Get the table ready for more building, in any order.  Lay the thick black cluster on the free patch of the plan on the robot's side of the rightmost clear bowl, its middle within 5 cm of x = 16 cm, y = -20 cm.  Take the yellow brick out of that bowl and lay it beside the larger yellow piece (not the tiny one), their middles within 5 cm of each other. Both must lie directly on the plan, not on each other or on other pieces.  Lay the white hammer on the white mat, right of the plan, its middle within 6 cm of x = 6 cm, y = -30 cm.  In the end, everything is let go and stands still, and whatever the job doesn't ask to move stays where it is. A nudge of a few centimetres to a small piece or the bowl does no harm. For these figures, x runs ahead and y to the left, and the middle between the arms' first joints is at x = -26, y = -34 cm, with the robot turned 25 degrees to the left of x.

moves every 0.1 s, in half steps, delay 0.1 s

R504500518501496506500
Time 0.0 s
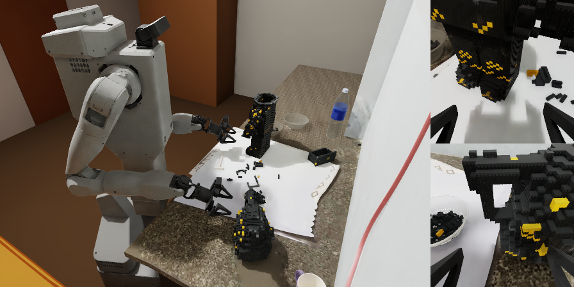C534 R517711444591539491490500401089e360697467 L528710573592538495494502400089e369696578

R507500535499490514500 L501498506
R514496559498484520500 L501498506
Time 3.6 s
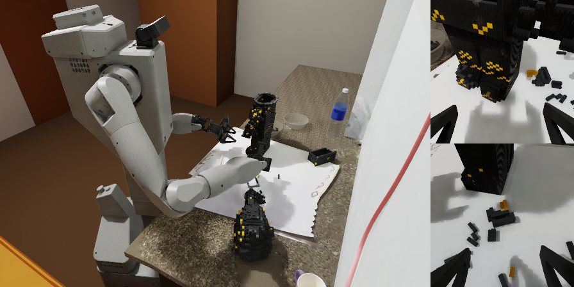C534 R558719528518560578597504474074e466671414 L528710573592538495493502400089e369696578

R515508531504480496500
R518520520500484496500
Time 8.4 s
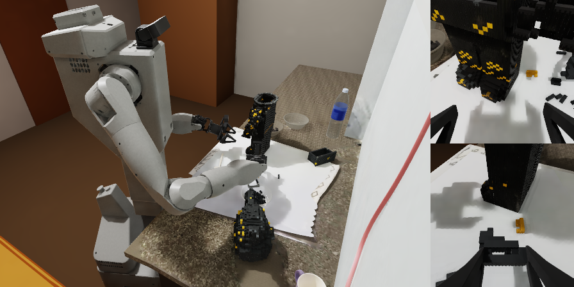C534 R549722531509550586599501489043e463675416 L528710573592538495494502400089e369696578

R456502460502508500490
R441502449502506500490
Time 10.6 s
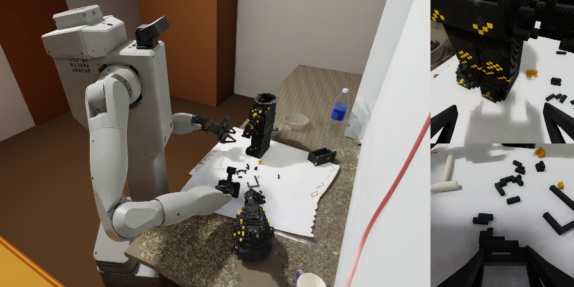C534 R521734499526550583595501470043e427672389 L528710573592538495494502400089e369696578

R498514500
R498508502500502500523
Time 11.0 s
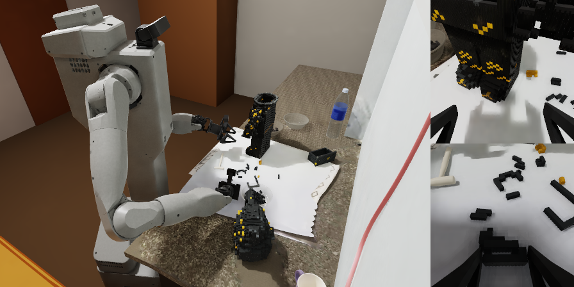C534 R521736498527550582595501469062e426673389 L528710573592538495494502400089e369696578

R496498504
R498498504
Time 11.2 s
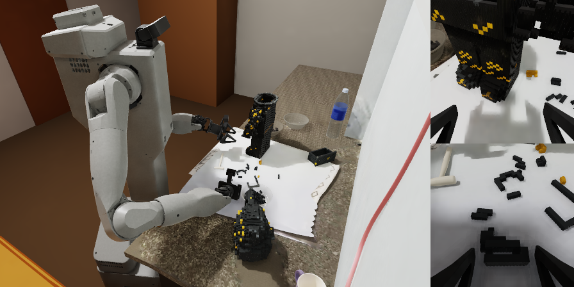C534 R521736499527550583595501469063e426673390 L528710573592538495494502400089e369696578

R498498504
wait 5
R497478492
R494456482
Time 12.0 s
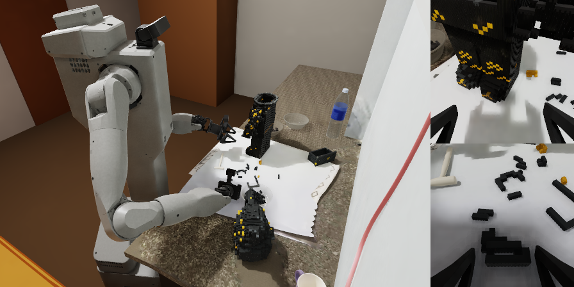C534 R520735500526549583595501470063e426672389 L528710573592538495494502400089e369696578

R491452471495510507500
R496464456489524511500
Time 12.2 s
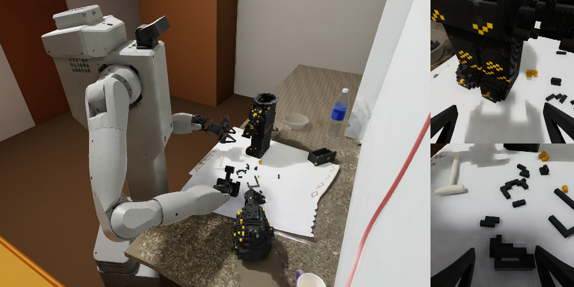C534 R520730498527550582594502467063e425670387 L528710573592538495494502400089e369696578

R492478459489530515500
R483490467490532519500
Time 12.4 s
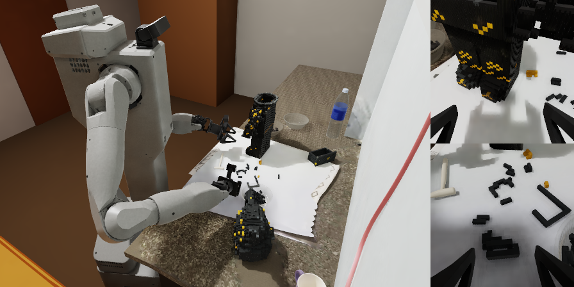C534 R521726493535555576590504456063e422667384 L528710573592538495494502400089e369696578

R487496471490532519500
R494492474490532519500
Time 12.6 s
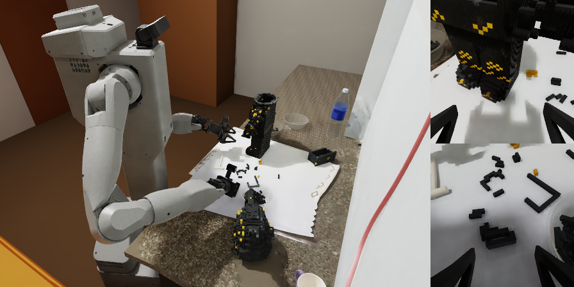C534 R519726490539560570583509446063e419666382 L528710573592538495494502400089e369696578

R506492475490532519496
R510492481490532519500
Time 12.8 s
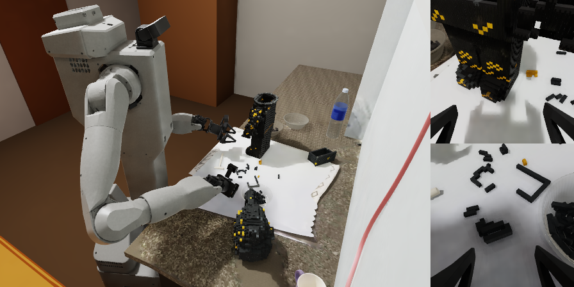C534 R520726487543566562575512435062e418667382 L528710573592538495494502400089e369696578

R519492484490532517493e493532527
R522490494492532517495e499540534
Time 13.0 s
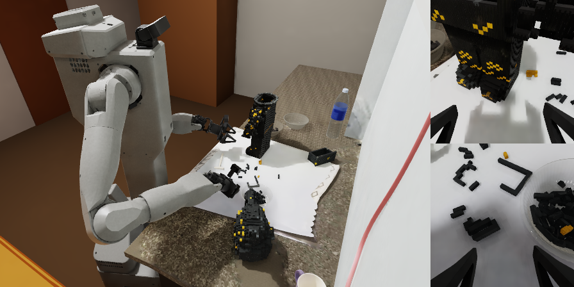C534 R523724484546571553566512426058e417669384 L528710573592538495494502400089e369696578

R520494498492532519493
R518494498492530519500
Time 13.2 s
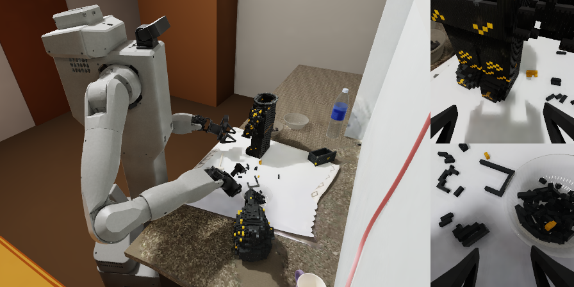C534 R525724483547576544555514418053e417673388 L528710573592538495494502400089e369696578

R526488496492532517493
R524492496492532519500e528532540
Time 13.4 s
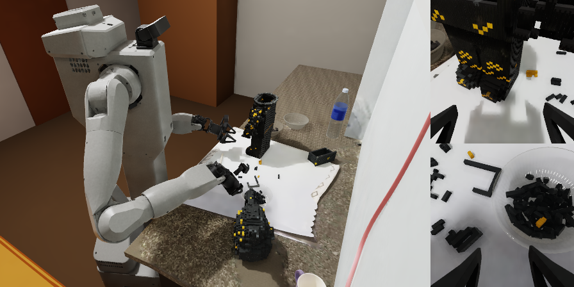C534 R528723480548581535544512411048e418678393 L528710573592538495494502400089e369696578

R520494502494532519493e538526539
R529488493492530517500
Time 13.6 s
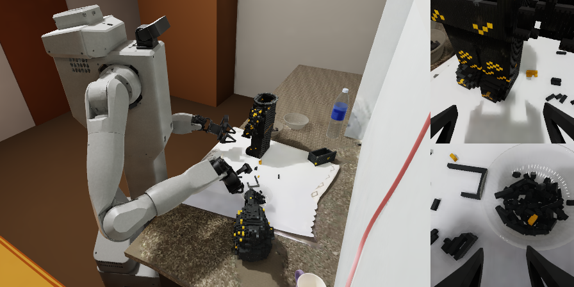C534 R527724482543586528532515406043e421681397 L528710573592538495494502400089e369696578

R540484482489534513494
R528496497496532516500e605432460
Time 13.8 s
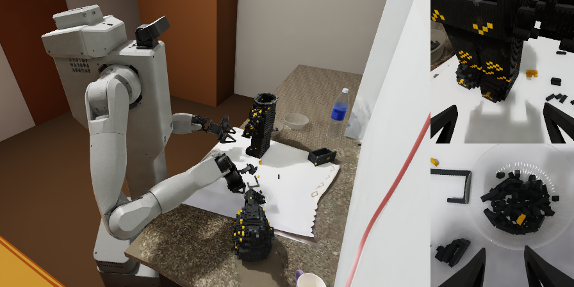C534 R533721477544588516518509402039e424684402 L528710573592538495494502400089e369696578

R509502513499516512500e628374409
R519506484491524515495e711254357
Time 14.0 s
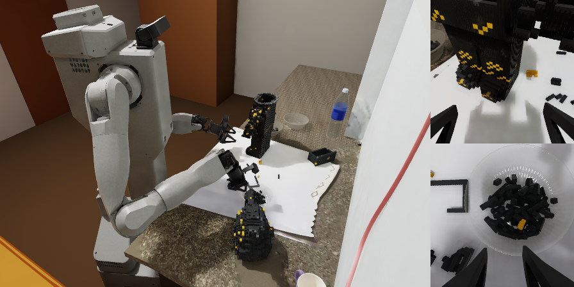C534 R530723485539590520518514403037e428683403 L528710573592538495494502400089e369696578

R545500443481542516495e763190368
R542512440481540516500e740214387
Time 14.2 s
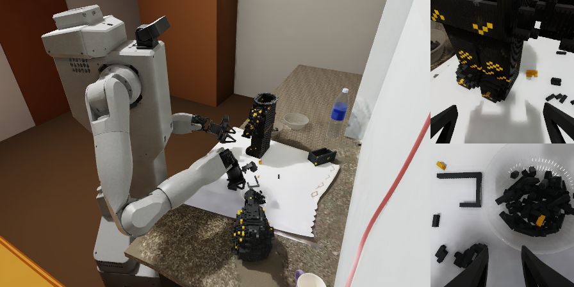C534 R533721485541589519517513402032e435679399 L528710573592538495494502400089e369696578

R532528435484540518500e714236401
R530536419481540516500e688256412
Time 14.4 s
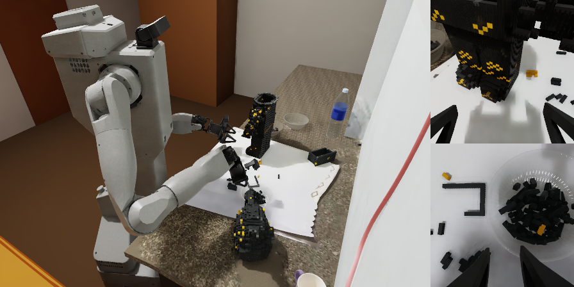C534 R534721490540589521518515403032e441674397 L528710573592538495494502400089e369696578

R533542402479540514500e665274420
R536544388479540512500e642294428
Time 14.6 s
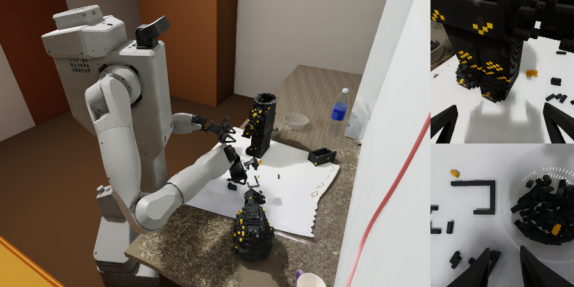C534 R533722492538590520517515403032e446670395 L528710573592538495494502400089e369696578

R539542386479538510500e623316438
R537544386481536508500e604340448
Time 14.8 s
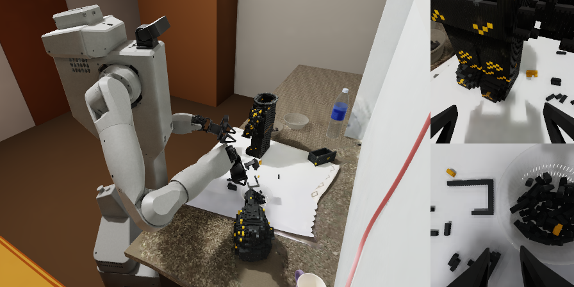C534 R534724491537591518514514402032e451664393 L528710573592538495494502400089e369696578

R536538390483532508500e584362454
R535528398484528505500e565384462
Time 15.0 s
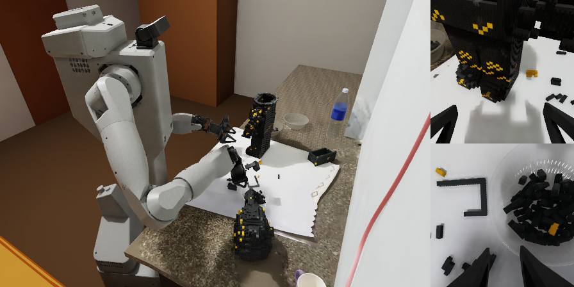C534 R534726488535592515510512401032e455659391 L528710573592538495494502400089e369696578

R534516412486524501500e549406469
R531506429490518499500e534430477
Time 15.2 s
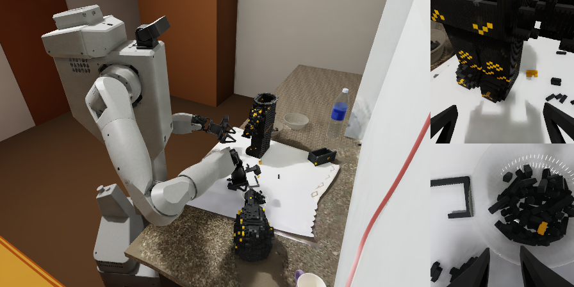C534 R535729484534593510505509401032e459653390 L528710573592538495494502400089e369696578

R527496451494512499500e521454486
R521494470496506498500
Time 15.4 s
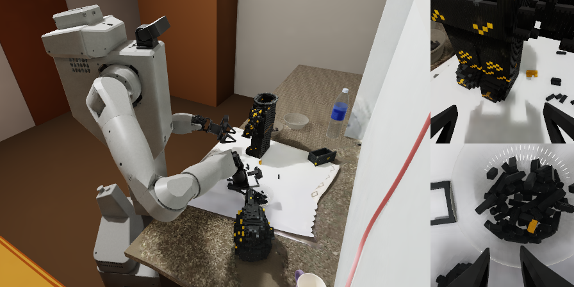C534 R537729479535593507501507400032e461648388 L528710573592538495494502400089e369696578

R509496489
R498502496
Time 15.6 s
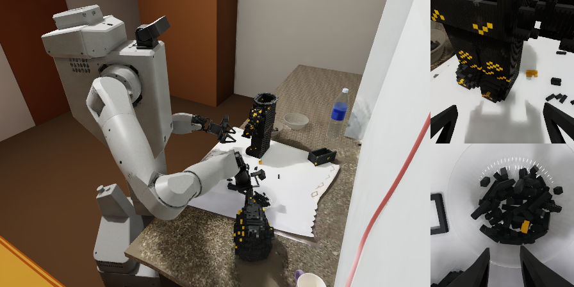C534 R539728478536593506500506400032e462647388 L528710573592538495494502400089e369696578

R498502496
R500502496
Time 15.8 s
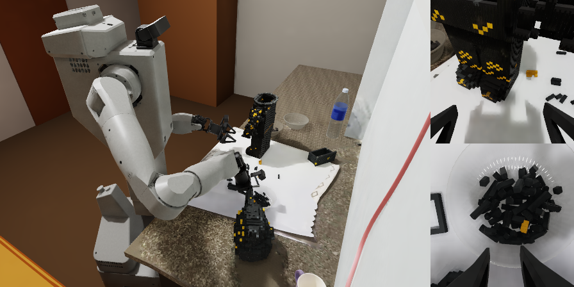C534 R539728478536593506500506400032e462647388 L528710573592538495494502400089e369696578

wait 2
R509502489498502500500
R514504483496504500500
R518504480494504501500
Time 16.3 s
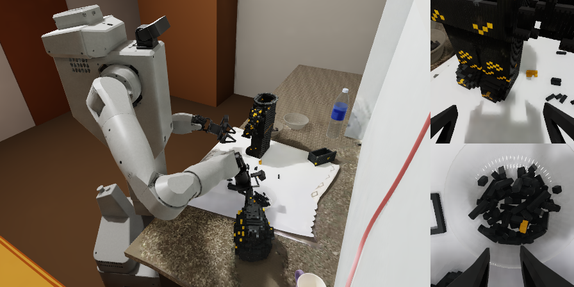C534 R539729476535593504499505400032e462647388 L528710573592538495494502400089e369696578

R511500489
R510498495498500502495
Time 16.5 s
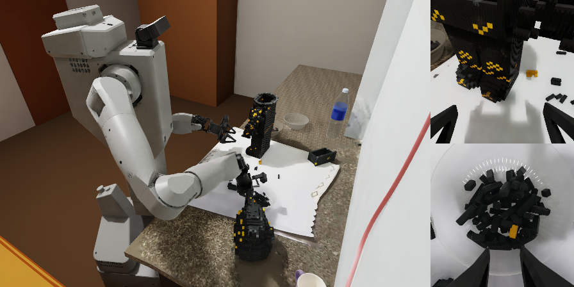C534 R540729474535594502497503400032e462647388 L528710573592538495494502400089e369696578

R511498493498500502495
R515498491496502500500
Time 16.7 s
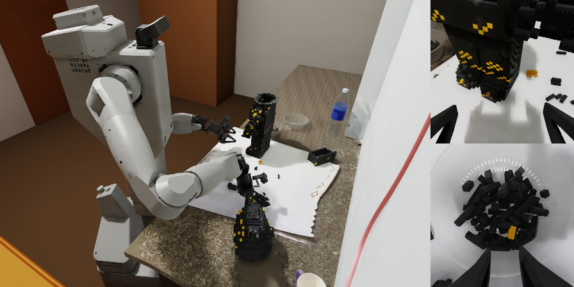C534 R541730474534594502497503400027e462647388 L528710573592538495494502400089e369696578

R515498489
R513498491498502500500
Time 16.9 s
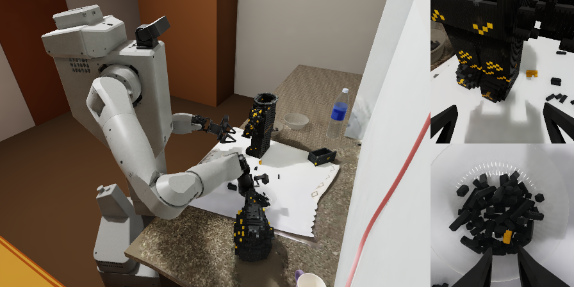C534 R542730472534594500496501400027e463647388 L528710573592538495494502400089e369696578

R510498495
R508498499
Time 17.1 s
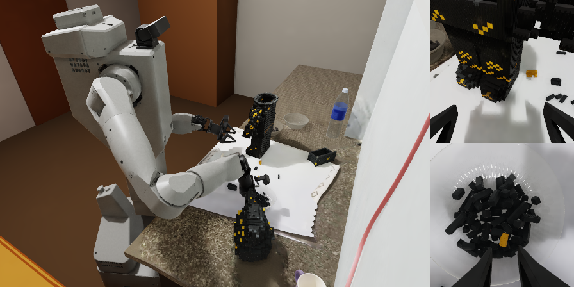C534 R543730471534594500495501400027e463647388 L528710573592538495494502400089e369696578

R504496502
R504496502
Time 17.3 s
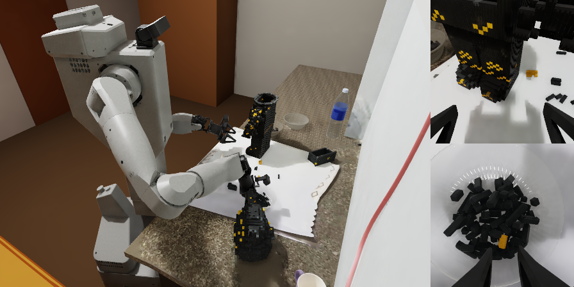C534 R543730471534594500496501400027e463647388 L528710573592538495494502400089e369696578

R504496502
R504496502
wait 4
R504506502500500500496
R506512501
R506514501
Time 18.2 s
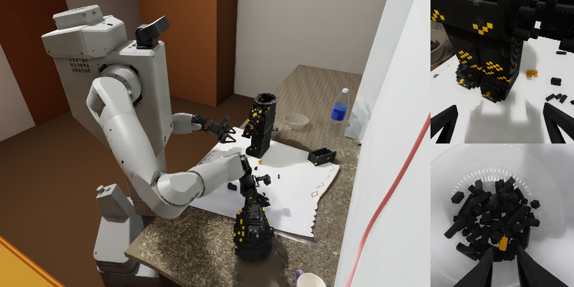C534 R544730471534594499495501400023e464647389 L528710573592538495494502400089e369696578

R502514504
R500516502
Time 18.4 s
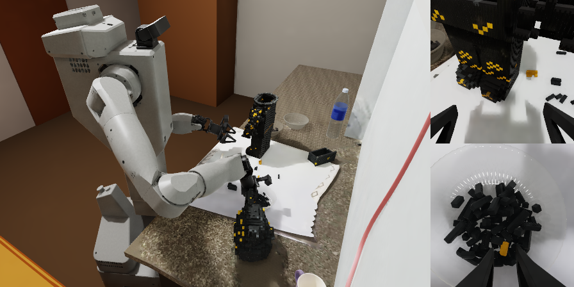C534 R545731472534594500495501400023e464647390 L528710573592538495494502400089e369696578

R498514500
R496514498
